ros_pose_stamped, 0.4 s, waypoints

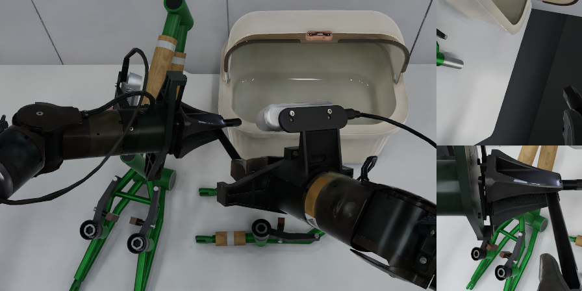R 278 -15 346, 61 52 -60, 34 -85 -39, 34. L 360 38 315, 33 -85 -41, 32 -30 90, 10. Camera -13 -8 852, 54 6 -84, 3 -100 -5
right_pose: {position: {x: 0.2780, y: -0.0151, z: 0.3459}, orientation: {x: -0.890, y: -0.087, z: -0.368, w: 0.256}}
right_gripper: {position: 0.0338}
left_pose: {position: {x: 0.3605, y: 0.0383, z: 0.3146}, orientation: {x: 0.806, y: 0.233, z: 0.048, w: 0.543}}
left_gripper: {position: 0.0103}

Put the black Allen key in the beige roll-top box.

right_pose: {position: {x: 0.2993, y: 0.0059, z: 0.3279}, orientation: {x: -0.887, y: -0.090, z: -0.369, w: 0.262}}
right_gripper: {position: 0.0331}
left_pose: {position: {x: 0.3608, y: 0.0384, z: 0.3146}, orientation: {x: 0.806, y: 0.233, z: 0.049, w: 0.543}}
left_gripper: {position: 0.0000}
